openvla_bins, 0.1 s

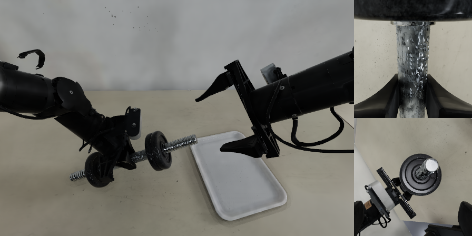R 74 8 328, -71 30 64, 46 89 9, 99. L -117 107 444, 37 63 68, 9 70 -71, 24. Camera 471, -1 -74 -67

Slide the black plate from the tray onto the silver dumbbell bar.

128 128 128 128 128 128 255 127 133 131 128 122 141 0
